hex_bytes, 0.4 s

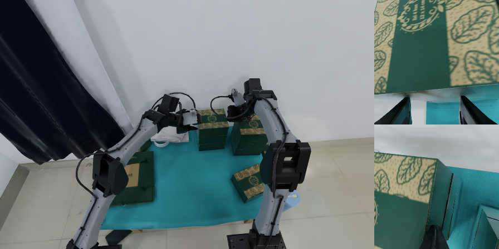R 176 645 541, -39 85 36, 91 31 26, 0. L 18 671 533, 73 61 31, 7 38 -92, 44. Camera 833, -2 78 62, 100 3 0

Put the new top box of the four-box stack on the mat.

8697B472F8007F9805FFF8A57A977080A7FF7FE8D3
